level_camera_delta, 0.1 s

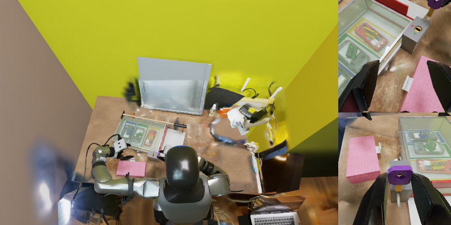R -75 1035 341, -88 39 25, 28 1 96, 26. L -227 1019 358, 72 64 27, 35 0 -94, 60. Camera 1156, -2 87 50, 100 2 0

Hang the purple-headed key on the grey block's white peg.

R528504492500499499474 L500500500500500500501
